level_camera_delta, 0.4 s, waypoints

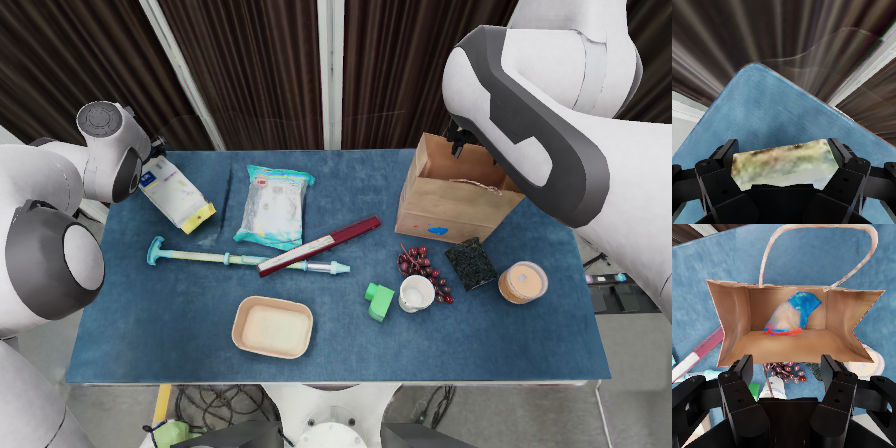R 246 550 381, 0 100 0, 98 0 -22, 61. L -492 812 539, -25 91 33, 82 1 58, 76. Camera 872, 0 91 41, 100 1 0

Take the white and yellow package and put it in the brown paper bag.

R501500500500499500500 L504496495499500498478
